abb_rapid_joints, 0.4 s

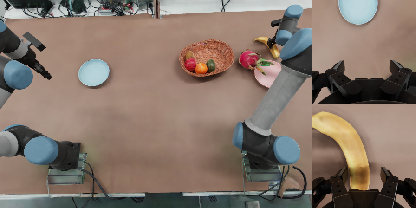R joints -204 -50 88 -136 -103 -32, 683 -746 46, 3 -25 -97, 12 -96 26, 60. L joints -203 -117 116 -90 -90 17, 333 530 341, 3 0 -100, -64 -77 -2, 85. Camera -101 4 1053, 36 3 -93, 0 -100 -3
T_ROB_R: MoveAbsJ [-204.2,-49.9,88.0,-135.5,-102.5,-32.4], vmax, fine, tool0;
T_ROB_R: g_MoveTo 59.9;
T_ROB_L: MoveAbsJ [-203.3,-117.0,115.9,-90.1,-89.5,16.6], vmax, fine, tool0;
T_ROB_L: g_MoveTo 85.0;

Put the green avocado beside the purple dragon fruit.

T_ROB_R: MoveAbsJ [-203.6,-53.2,87.2,-131.7,-102.7,-31.7], vmax, fine, tool0;
